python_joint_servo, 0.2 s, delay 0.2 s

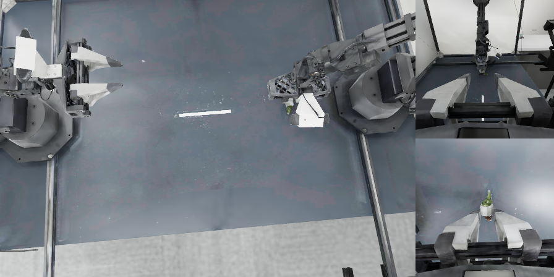R joints -4 -9 53 -1 42 -89, 9 -234 40, 0 4 -100, 2 100 4, 20. L joints 0 -51 68 3 -16 0, 0 172 292, -1 -100 -1, -100 1 -2, 40. Camera -293 11 890, 24 -1 -97, -8 -100 -1
right.servo_j([-0.066, -0.158, 0.931, -0.024, 0.736, -1.557])
right.gripper.move(0.020)
left.servo_j([-0.002, -0.890, 1.187, 0.044, -0.284, -0.004])
left.gripper.move(0.040)

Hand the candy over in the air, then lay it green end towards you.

right.servo_j([-0.074, -0.077, 0.940, -0.020, 0.697, -1.585])
right.gripper.move(0.000)
left.servo_j([-0.002, -0.886, 1.184, 0.050, -0.284, -0.010])
